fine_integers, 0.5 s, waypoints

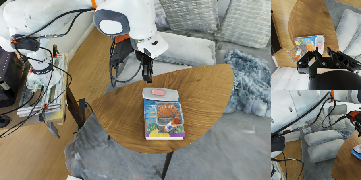R 584 -440 175, 16 -7 -98, 30 95 -2, 38. Camera 446 -892 748, 10 57 -82, 99 -17 0
58436,-44028,17456,4496,29367,-679,3763

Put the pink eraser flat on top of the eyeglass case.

58475,-43037,18457,4314,29122,-441,3825
